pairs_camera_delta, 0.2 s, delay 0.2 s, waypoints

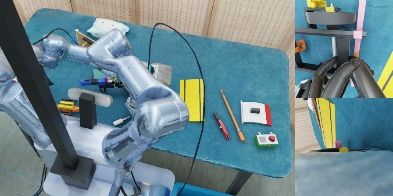R 21 37 1242, 82 4 57, -50 52 69, 15, tips -5 100 108, -24 112 138, -25 80 84, -39 82 69, -57 80 62. L 41 -63 1294, -22 60 77, 98 10 20, 20, tips 25 95 111, 55 112 138, 46 80 85, 53 84 62, 67 80 48. Camera 1058, 1 -59 -80

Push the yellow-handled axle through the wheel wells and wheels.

R: position x=-5 y=+14 z=-11 rotation rx=-0.2 ry=+1.4 rz=+2.0 grip=-15 thumb thumb_x=+0 thumb_y=+0 thumb_z=+0 index index_x=+0 index_y=-1 index_z=+0 | L: position x=-1 y=+14 z=-9 rotation rx=-0.1 ry=+1.4 rz=+2.4 grip=-20 thumb thumb_x=+0 thumb_y=+0 thumb_z=+0 index index_x=+0 index_y=+0 index_z=+0
